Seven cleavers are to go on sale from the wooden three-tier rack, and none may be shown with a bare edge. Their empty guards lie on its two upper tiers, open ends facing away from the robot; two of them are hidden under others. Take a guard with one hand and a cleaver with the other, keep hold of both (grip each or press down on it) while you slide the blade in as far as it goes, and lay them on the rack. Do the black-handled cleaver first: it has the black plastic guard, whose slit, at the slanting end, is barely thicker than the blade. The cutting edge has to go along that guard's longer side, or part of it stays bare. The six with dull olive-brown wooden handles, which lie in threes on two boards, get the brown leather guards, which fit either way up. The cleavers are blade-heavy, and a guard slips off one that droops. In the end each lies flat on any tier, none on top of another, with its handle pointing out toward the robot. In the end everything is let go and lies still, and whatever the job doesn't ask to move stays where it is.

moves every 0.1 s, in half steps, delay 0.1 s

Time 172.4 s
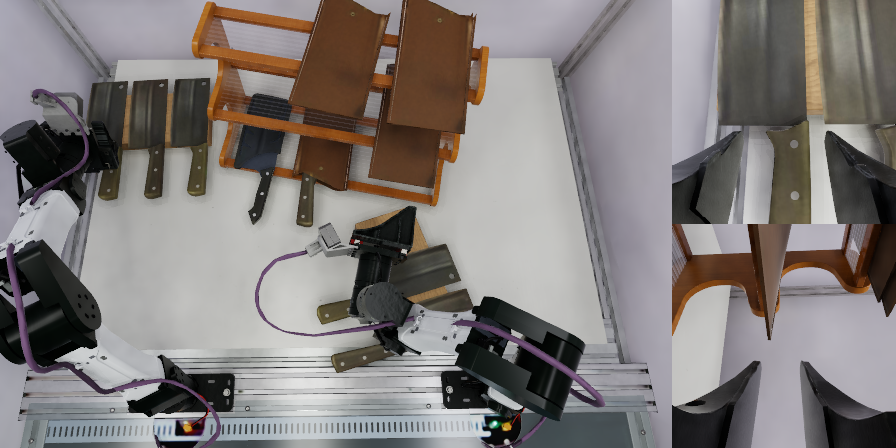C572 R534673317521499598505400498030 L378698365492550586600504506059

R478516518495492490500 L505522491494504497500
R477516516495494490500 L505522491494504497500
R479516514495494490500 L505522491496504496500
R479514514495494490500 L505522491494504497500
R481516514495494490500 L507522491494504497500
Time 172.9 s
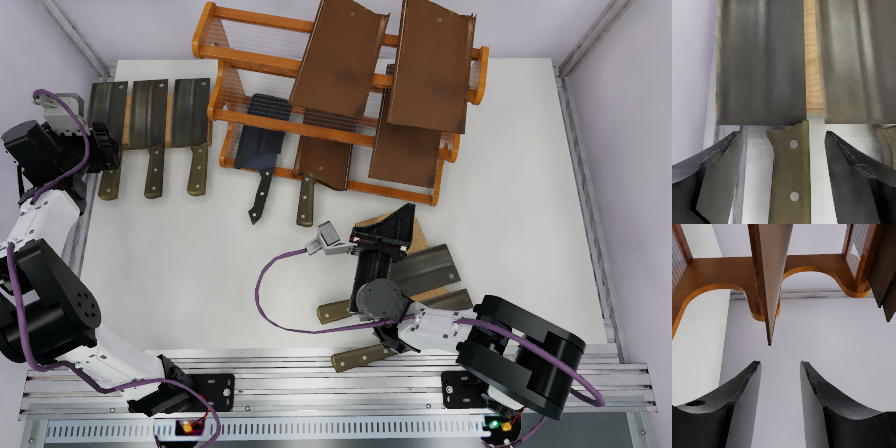C572 R534673317520499598505400498030 L378698365493550586600504506059

R481514514495494490500 L505522491494504497500
R481514514495494490500 L505522489494504497500
R481514514495494490500 L505522491494504497500
R481514514497494490500 L505522489494504497500
R481512514497494492500 L505522489494504497500
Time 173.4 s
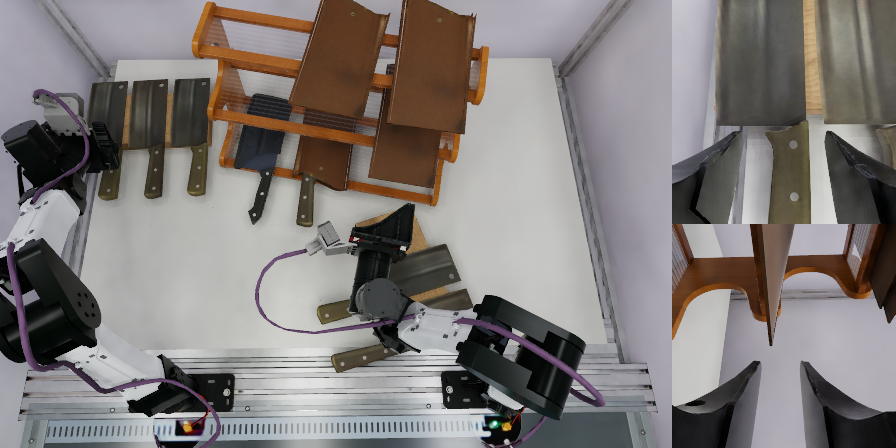C572 R533673317520499598504400498030 L378698365493550586600504506059

R481512514497494492500 L505522489494504497500
R481512514497494492500 L505522489494502497500
R481512514497494492500 L505522489494502497500
R481512514497494492500 L505522489494502497500
R483512514497494490500 L505522489494502497500
R483512514497496492500 L505522489494502497500
R485510512497496492500 L505522489494502497500
R487506509497496494500 L505522489494502497500
R489506509497496494500 L505522489494502497500
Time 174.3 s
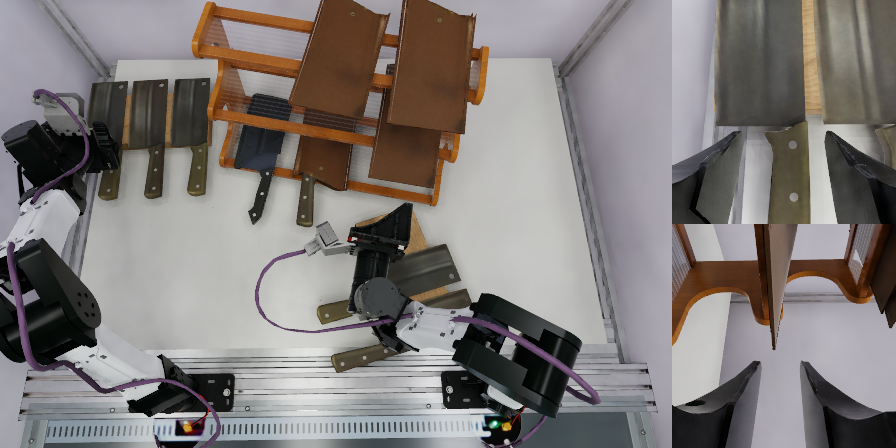C572 R533674318519499598504400499030 L378698365493550586600504506059

R489506509497496494500 L503518490494502499500
R489506509497498494500 L503516492
R489506509497498494500 L503512492
R489506509497498494500 L503510494
R491508509497498492500 L503508494
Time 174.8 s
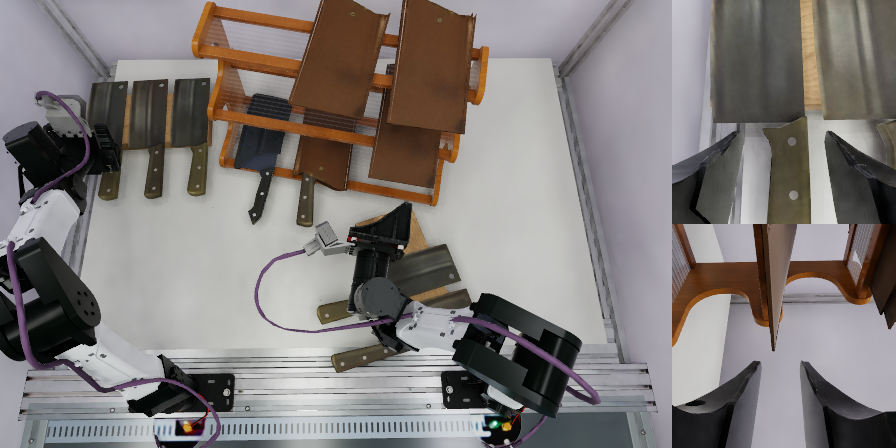C572 R532674318519499598504400498030 L378699364494552585600504505059

R491508509497498492500 L503508494
R491508507497498492500 L503508494
R492506505497498494500 L503508494
R492506505497498494500 L503508494
R492506505497498494500 L504508496
R492506505497498494500 L504508496
R492506505497498494500 L504508496
R492506505497498494500 L504508496
R492506505497498494500 L502506496
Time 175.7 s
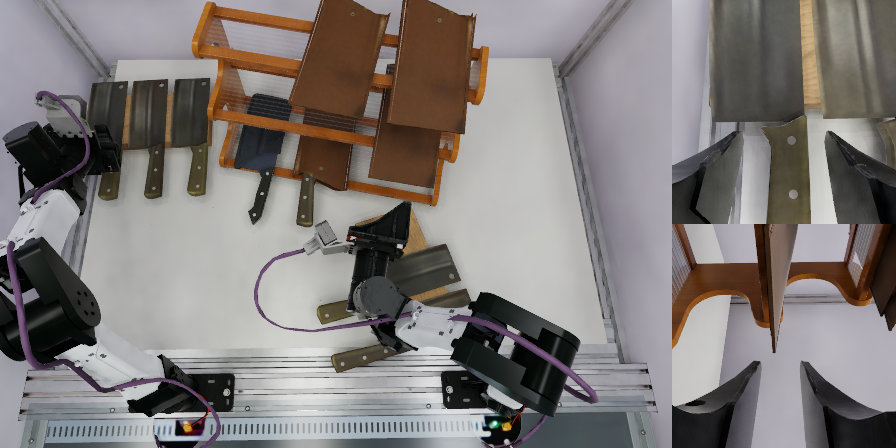C572 R532674319518499598503400499030 L379699364494552585600504504059

R494506505497498494500 L504506496
R498504502 L504506496
L502506496
L502506496
L502506496
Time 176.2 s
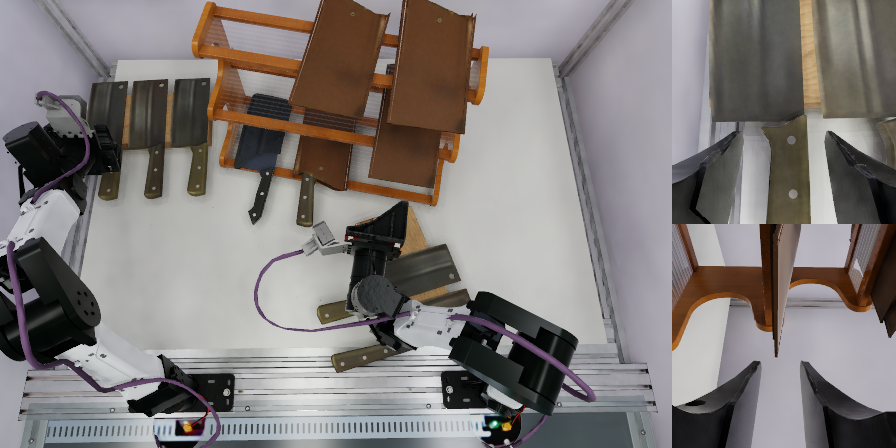C572 R531675319517500598501400500030 L379699364494552585600504504059

R502500524 L504506496
R504500542 L502506496
R505502548 L502506496
R500504544 L502506496
R495506535 L502506496
R493504531 L504506496
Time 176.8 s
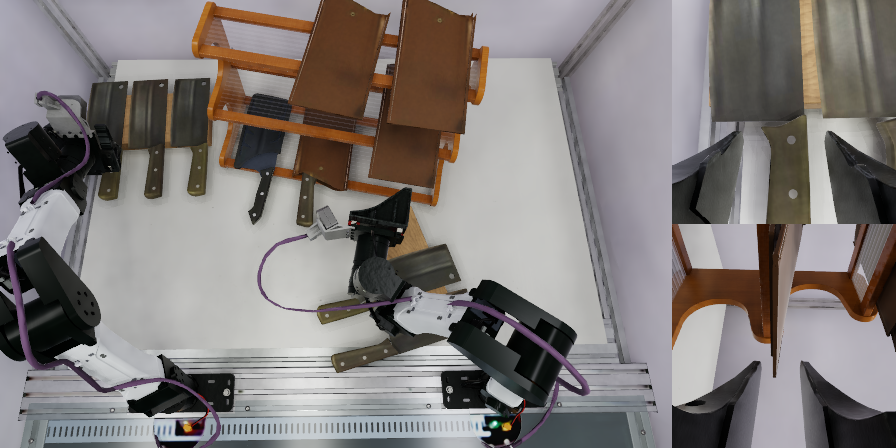C572 R533675326519500598500400500030 L379700364494552585600504504059

R495502527 L502506496
R498502518 L502504498
R497502514
R497502514
R498500518
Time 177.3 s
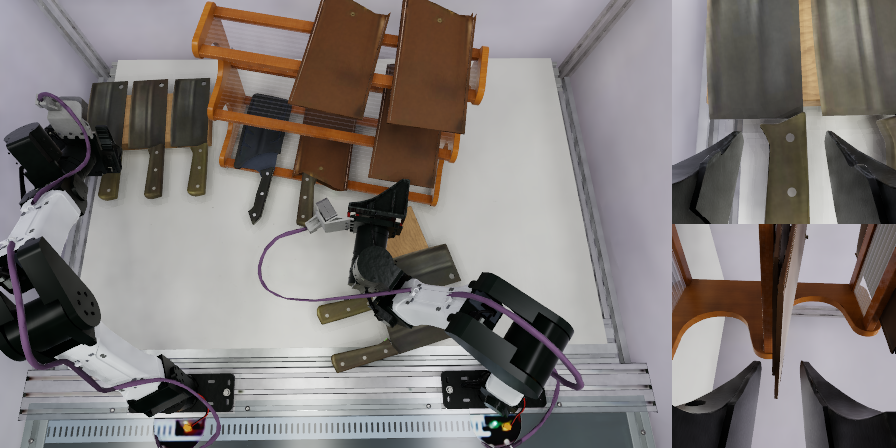C572 R532675330518500598499400501030 L379700364495553585600503504059

R499500514
R499500512
R499502508
R497500506
R498500504
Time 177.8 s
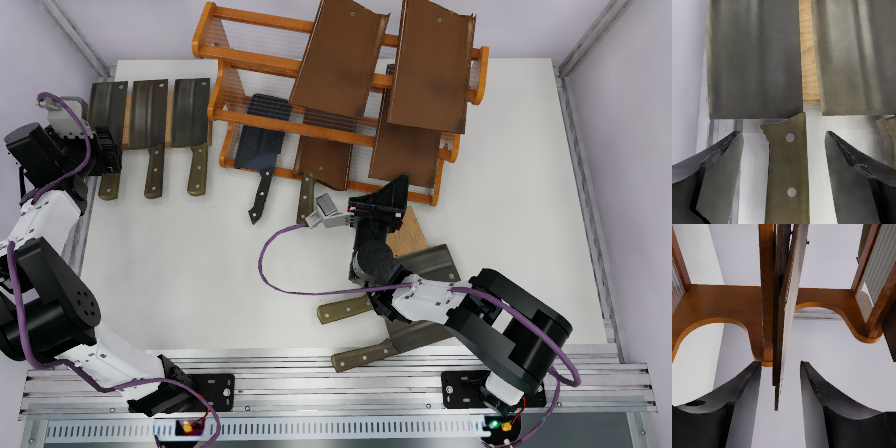C572 R533675333518501598499400501030 L379700364495553585600503504059

hold
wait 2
R500500504 L500528496496500496500
R501500508 L499554494489498493500
R501500510 L501574492485498491500
R501498510 L501584490485498491500
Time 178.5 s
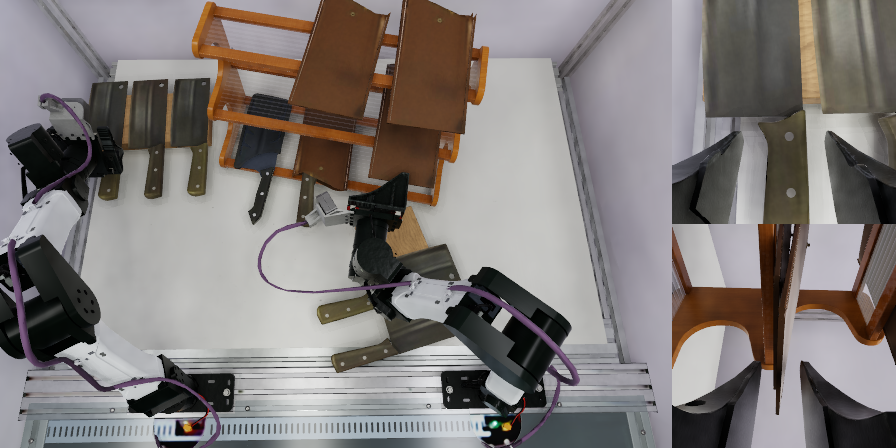C572 R532675334518501598500400501030 L379704363495555584600502504059

R501498508 L501568490487498493500
R501498506 L499550492491498495500
R500500504500500500494 L496530496496498496495
R498500502500500500494 L496522498498498498495
R498500500500500500471 L494512501500498498487
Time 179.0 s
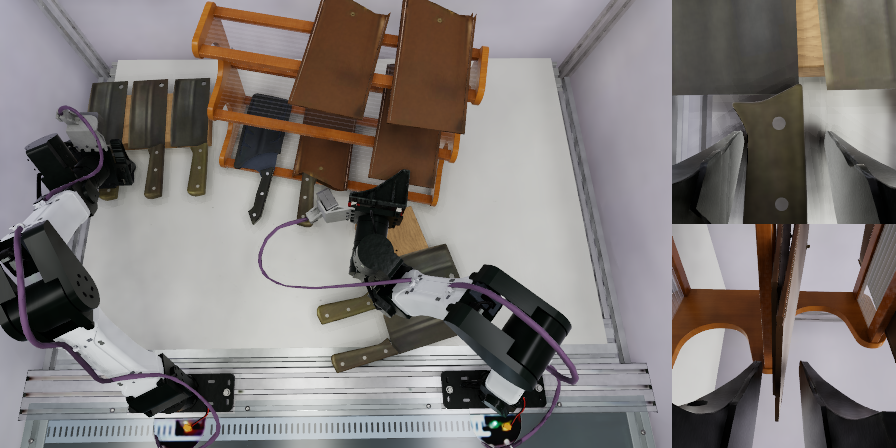C572 R533675335518501598500400500027 L380716361498562579600498504057

R498500500500500502474 L494512501498498498490
R500500500500500502484 L494512499498498498493
R500502500500500500495 L494512499
R500500500500500500495 L494512499
R500500500500500500495 L494512499
L494512499498498498460
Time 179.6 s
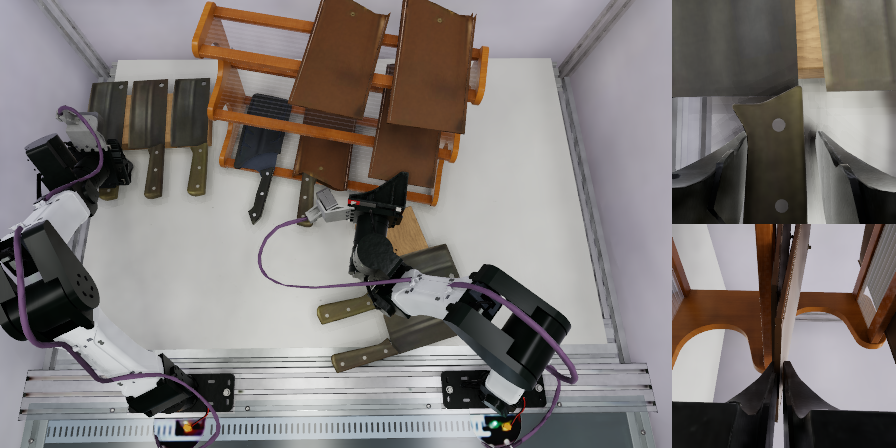C572 R533675335518501598500400500005 L380716362498561579600498504046

L494512499498498498460
L496512498498498498465
L496512498498498500469
L496512496496498500469
L496512496496498500469
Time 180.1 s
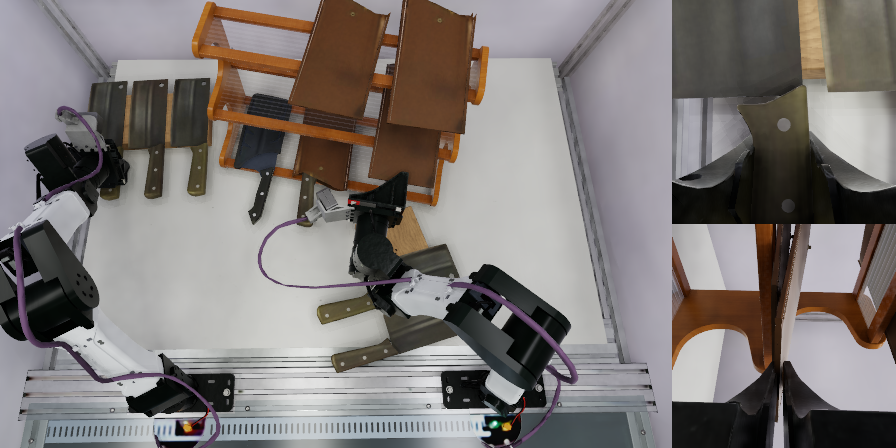C572 R533675335518501598500400500005 L380715362498561579600498504031

R500490500 L496512496
R500478500 L496512496
R500460496 L492496503502498502490
R501442494 L491482509506498503490
R501432486 L487452515513498507490
R500428480505500506495 L484422520521498510490
R500430476505502506496 L482392526527498513490
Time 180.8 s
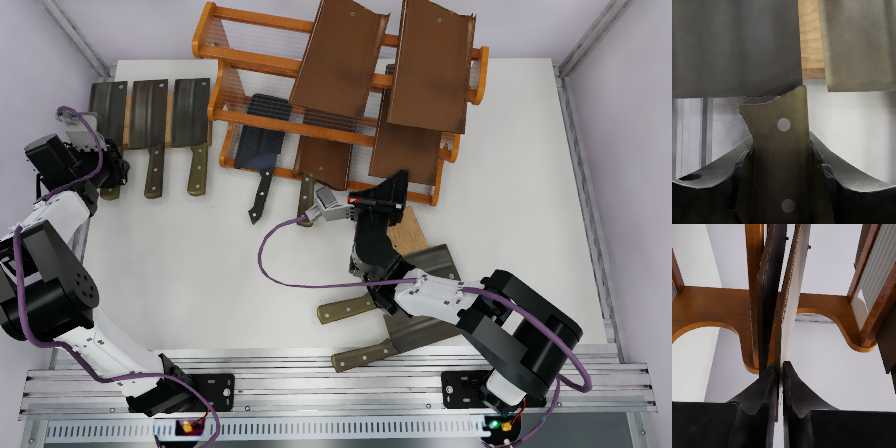C572 R533672335518502598497400503005 L380715362498561579600498504031

R500448478505502506496 L482392526527500513490
R496454464505502506496 L480364524534500517490
R498456454505502506496 L478334524542500518490
R502458458505504506496 L480334526542500518490
R509462467505504506496 L481342530542500518490
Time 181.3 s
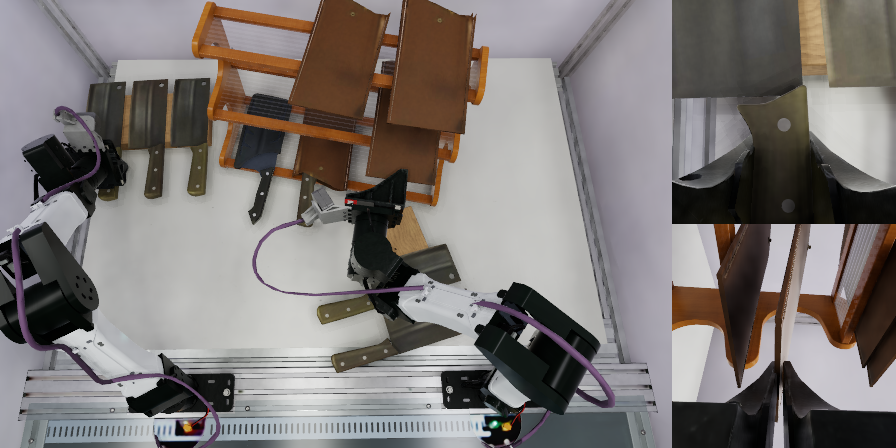C572 R530666331515502599498400502005 L379712360497560580600498505031

R518474478504506504496 L487360535538502518490
R518480476502508502496 L489364533538504516490
R510476461500502502496 L490340525542504518490
R508476461 L490342525542504518490
R509476465 L491344527540504518490
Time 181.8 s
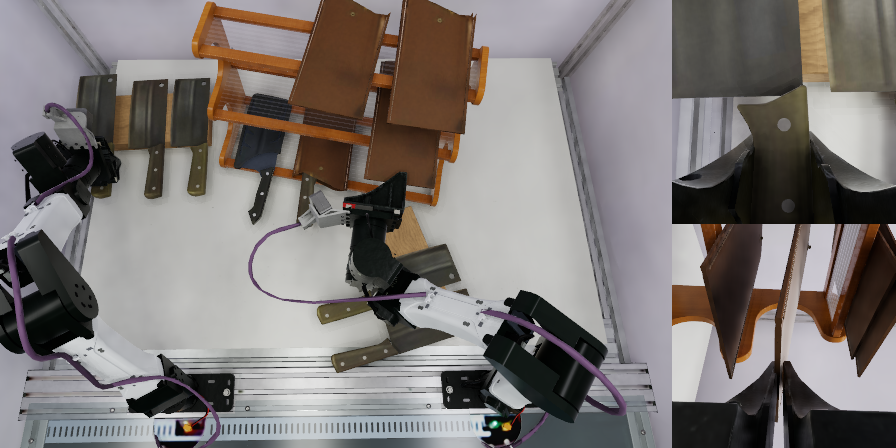C572 R529664329515502599498400502005 L378708360496558581600499505031

R514482477502504504496 L493356531540504516490
R513486469500502504496 L494344523540506516490
R511486469 L496352522540506516490
R511486471 L496352522540506516490
R514484477503502506496 L495358527540504516490
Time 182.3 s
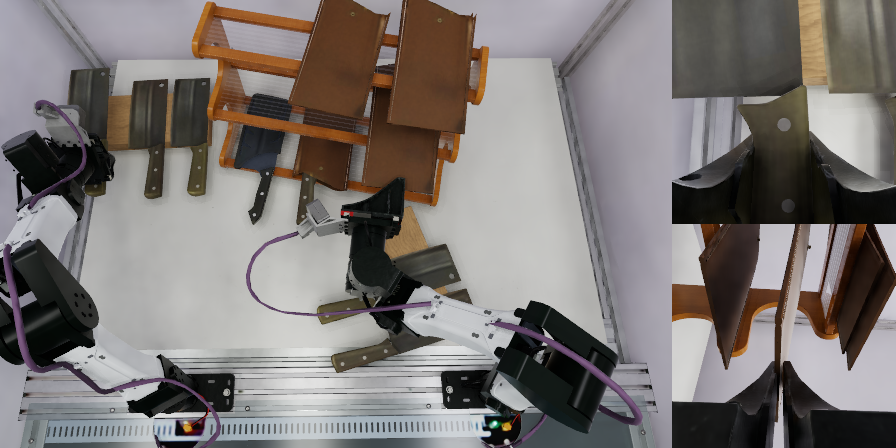C572 R528662326513503599498400503005 L378702360495556583600501506031

R514486477 L498358524538506516490
R506480459499494506496 L504338516542510520490
R504480459499494506496 L504340516542510520490
R507480465499496506496 L502342518542508520490
R512486479501500506496 L498356522540508520490
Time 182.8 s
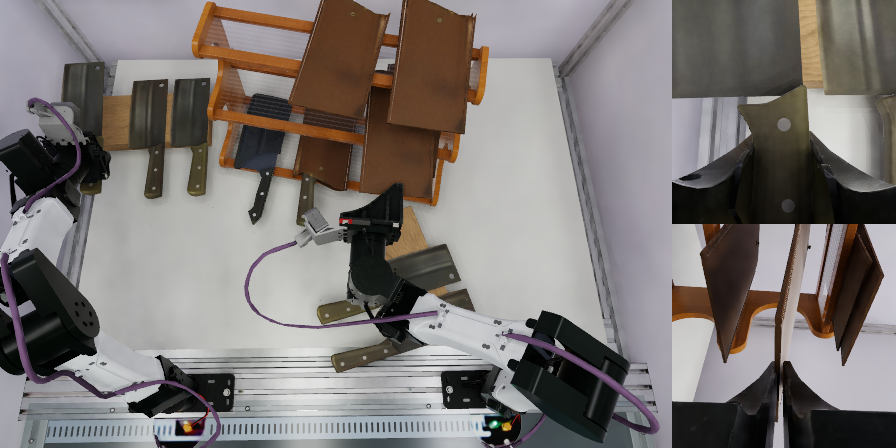C572 R527660322508503600500400503005 L378696359495552585600502505031

R505490471496494504496 L504346516540510522490
R503490472496494504496 L504356516538510520490
R496480458493486507496 L509330509545516526490
R499480466497488508496 L507336511545514526490
R501488474496492504496 L505350512543514524490
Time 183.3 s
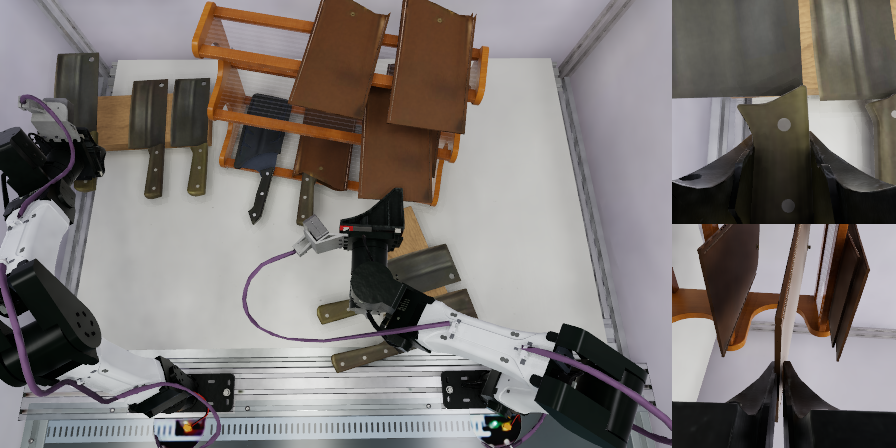C572 R526659319505506600501400506005 L379691358495550587600504503031

R495486470495486507496 L511340509545516528490
R498494476494488505496 L511356511541516526490
R491480467491478509496 L519336506547520532490
R495478474493484511496 L515340509545518530490
R498484480495488509496 L511350511543516528490
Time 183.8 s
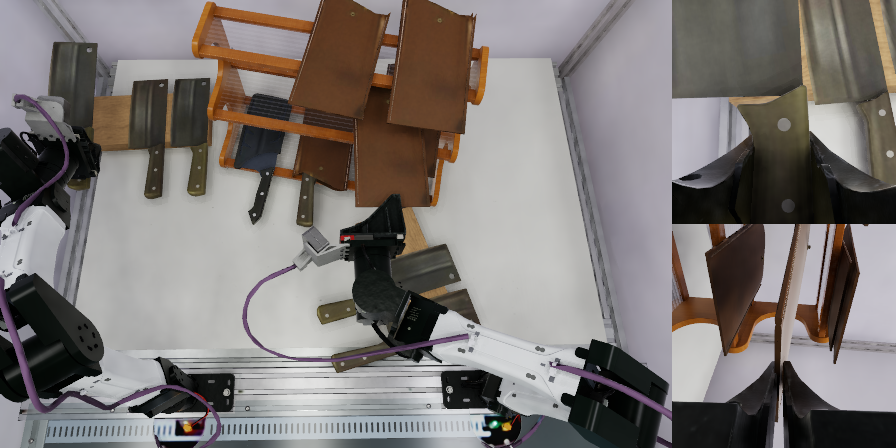C572 R525657315495511599503401511005 L380684357498544590600508498031

R491478475493482511496 L515334509547518532490
R492480479495486509496 L511348509545516530490
R494474480497490510496 L509354509543514526490
R492460479494484519496 L519336506549520533490
R494466482496488517496 L517348506547518530490
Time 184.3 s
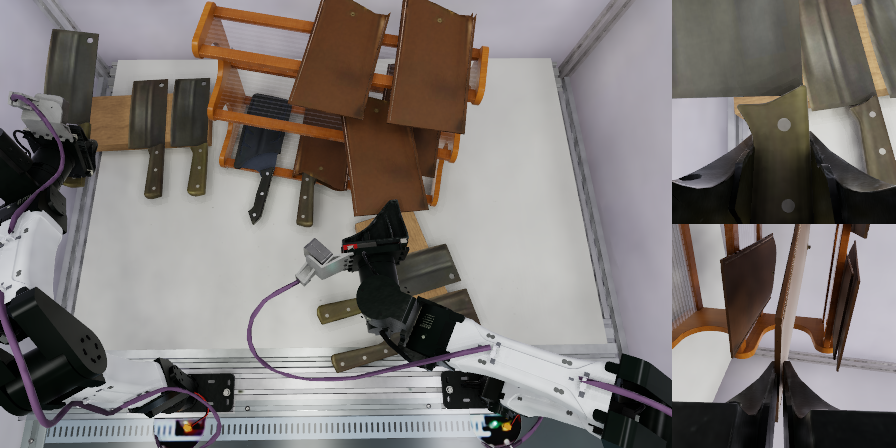C572 R524657313488516598502401517005 L382679356501541591599513493031

R496468484497490514496 L515354509545516530490
R494460478494484519496 L521334506552520535490
R492466483495486515496 L517342506549516533490
R494468484497488514496 L515350507547514530490
R496458480494484521496 L522336504552520535490
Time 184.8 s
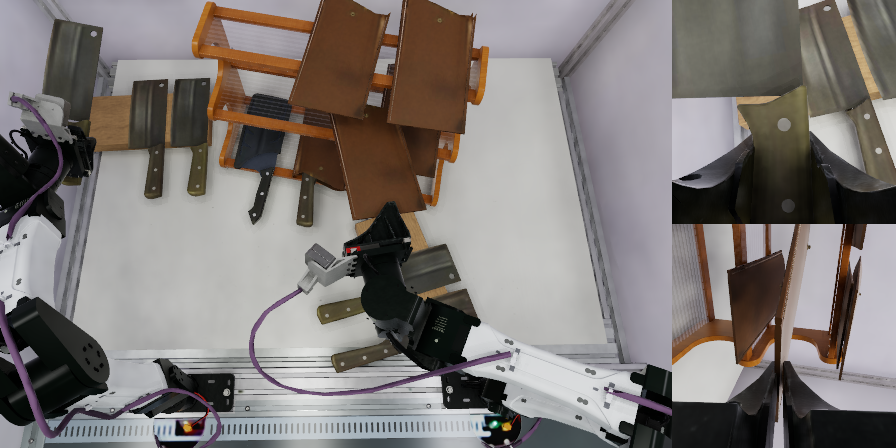C572 R523655312480521596506403523005 L384674356505536593598518488031

R496466484494486517496 L519348506549518531490
R499466486495490515496 L518356504545516530490
R500456484492484521496 L524342502550520535490
R501466488494488517496 L520350502547518534490
R503468488496492517496 L520354502547516532490
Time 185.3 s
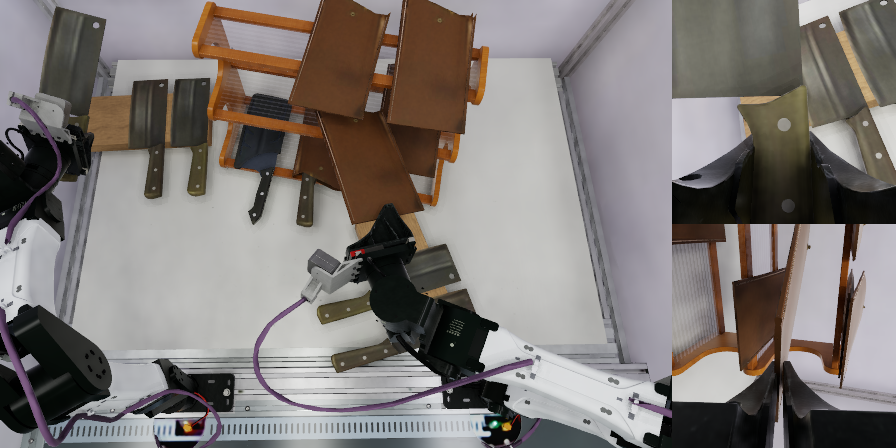C572 R521652309469527591508405531005 L386669356509531595595525483031

R507458487490488521496 L528342499552522537490
R507464491492490519496 L524352498549518533490
R511454487486484525496 L534340495554524539490
R509456487492488523496 L530346495550520535490
R505464489496490517496 L524356496547518532490
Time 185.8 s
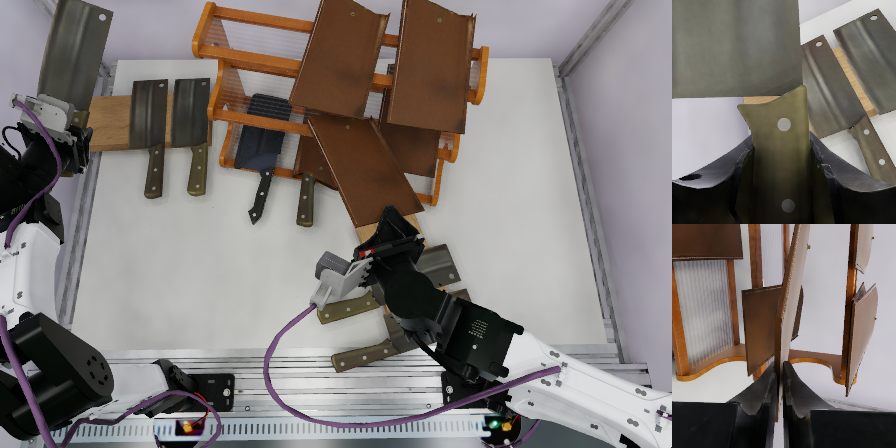C572 R522650308462531587512408538005 L388664356514525596592532478031

R505460487490486521496 L531348493550522537490
R505466491492490517496 L527356493547518534490
R513452489484486526496 L537344492552524539490
R509450489490488525496 L533350491550520535490
R507460489494492521496 L529358491547516532490
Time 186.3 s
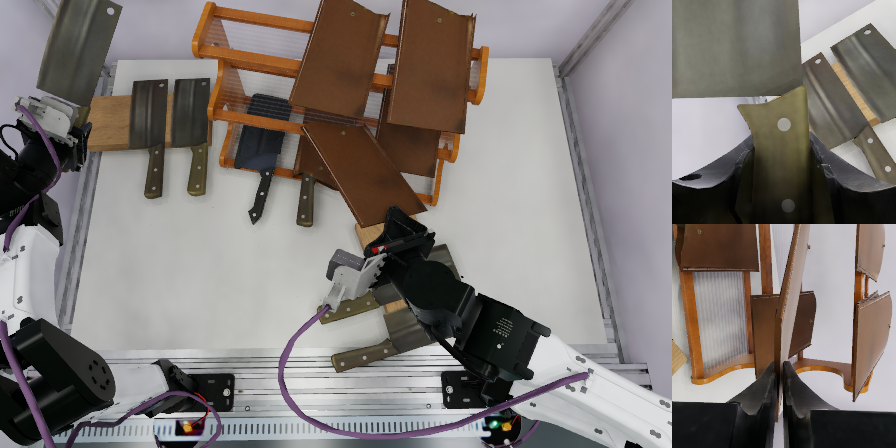C572 R524647307453537580516414549005 L391659357521519596587541473031

R509456487490488523496 L537352490552520537490
R505464489492490519496 L533360489547518534490
R513446491485484528496 L543352488552524539490
R509446489492488525496 L541360486548520536490
R513438487485484530496 L549352485552526539490
